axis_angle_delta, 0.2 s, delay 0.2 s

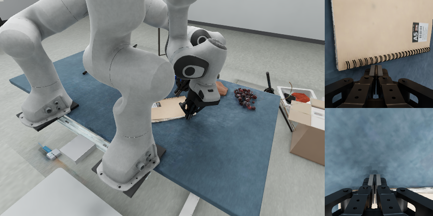R 259 -330 29, -4 18 -98, -77 62 14, 1. L 394 -202 29, -54 36 -76, -52 56 64, 1. Camera -287 -534 545, 65 41 -64, 53 -85 1

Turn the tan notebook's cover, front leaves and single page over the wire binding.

right position: 0.0 -0.1 -0.4; rotation: -0.76 0.47 0.44 0.5; gripper: 0.0
left position: 0.1 0.2 -0.5; rotation: 0.50 0.17 -0.85 1.4; gripper: 0.0
